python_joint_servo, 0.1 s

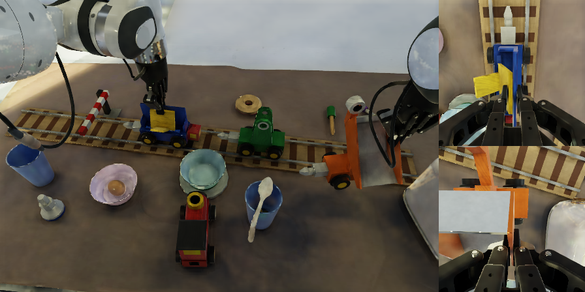R joints -3 -22 14 -133 7 113 -3, 432 -293 234, 3 2 -100, 20 -98 -2, 5. L joints -29 18 10 -101 -4 116 -99, 601 233 124, -3 0 -100, 100 -8 -3, 16. Camera 9 2 705, 63 8 -77, 9 -100 -3
right.servo_j([-0.054, -0.384, 0.251, -2.319, 0.124, 1.971, -0.049])
right.gripper.move(0.005)
left.servo_j([-0.508, 0.311, 0.179, -1.770, -0.070, 2.031, -1.722])
left.gripper.move(0.016)

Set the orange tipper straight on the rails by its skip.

right.servo_j([-0.096, -0.233, 0.289, -2.168, 0.064, 1.995, 0.128])
right.gripper.move(0.000)
left.gripper.move(0.000)
